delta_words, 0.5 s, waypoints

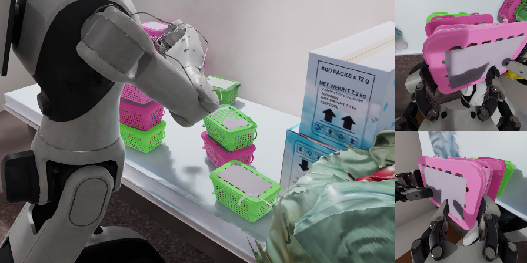R -177 533 1367, -48 71 52, 64 69 -35, 55. L -282 528 1441, 29 94 -18, 79 -34 -52, 98. Camera 833, -1 49 87, 100 1 0

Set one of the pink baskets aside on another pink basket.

R left 6 down 9 near 6 tipaway 1 ccw 2 tipleft 1 close 4 L left 10 down 15 near 2 tipnear 1 cw 1 tipright 1 close 4
